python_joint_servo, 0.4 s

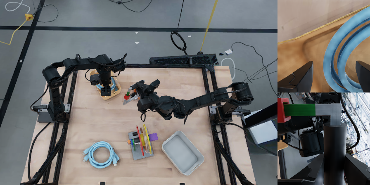R joints 7 99 58 40 52 -65, 81 13 281, 71 71 -1, 30 -29 91, 20. L joints 35 111 75 -65 0 -151, 172 207 59, -11 16 -98, 99 13 -9, 46. Camera -301 6 1029, 42 0 -91, 1 -100 0
right.servo_j([0.126, 1.731, 1.010, 0.700, 0.902, -1.127])
right.gripper.move(0.020)
left.servo_j([0.619, 1.934, 1.313, -1.141, -0.005, -2.639])
left.gripper.move(0.046)

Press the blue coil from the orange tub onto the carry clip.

right.gripper.move(0.000)
left.servo_j([0.619, 1.940, 1.302, -1.127, -0.007, -2.639])
left.gripper.move(0.005)
